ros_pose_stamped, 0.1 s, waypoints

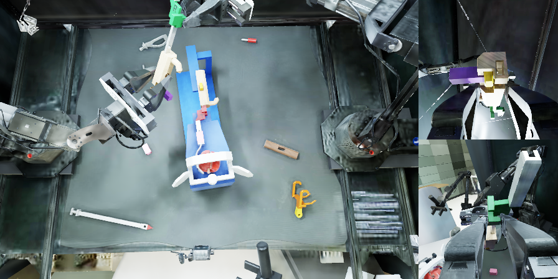R 147 22 383, -64 76 13, 75 65 -10, 14. L 79 74 294, 68 -72 -13, 71 69 -10, 25. Camera -198 -18 812, 25 -1 -97, -2 -100 1
right_pose: {position: {x: 0.1468, y: 0.0219, z: 0.3832}, orientation: {x: -0.309, y: -0.582, z: -0.282, w: 0.697}}
right_gripper: {position: 0.0140}
left_pose: {position: {x: 0.0791, y: 0.0736, z: 0.2935}, orientation: {x: 0.263, y: 0.704, z: -0.290, w: 0.592}}
left_gripper: {position: 0.0247}

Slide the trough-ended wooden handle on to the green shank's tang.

right_pose: {position: {x: 0.1476, y: 0.0226, z: 0.3815}, orientation: {x: -0.315, y: -0.580, z: -0.279, w: 0.697}}
right_gripper: {position: 0.0000}
left_pose: {position: {x: 0.0789, y: 0.0738, z: 0.2927}, orientation: {x: 0.263, y: 0.708, z: -0.287, w: 0.589}}
left_gripper: {position: 0.0000}
